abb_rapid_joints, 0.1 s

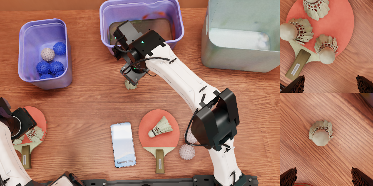R joints 38 126 116 -70 1 -9, 381 34 133, 18 11 -98, 71 -70 5, 57. L joints 39 74 57 -62 0 0, 192 400 138, 16 12 -98, 63 -78 1, 56. Camera 20 34 893, 35 -1 -94, -3 -100 0
T_ROB_R: MoveAbsJ [38.0,125.6,116.4,-69.5,0.6,-9.1], vmax, fine, tool0;
T_ROB_R: g_MoveTo 57.1;
T_ROB_L: MoveAbsJ [38.7,73.9,57.3,-61.9,0.1,-0.1], vmax, fine, tool0;
T_ROB_L: g_MoveTo 55.9;

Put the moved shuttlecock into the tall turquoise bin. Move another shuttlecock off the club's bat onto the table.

T_ROB_R: MoveAbsJ [38.4,126.3,117.0,-69.4,-0.2,-10.0], vmax, fine, tool0;
T_ROB_R: g_MoveTo 55.7;
T_ROB_L: MoveAbsJ [39.6,73.0,57.4,-62.3,0.1,-0.1], vmax, fine, tool0;
T_ROB_L: g_MoveTo 56.5;
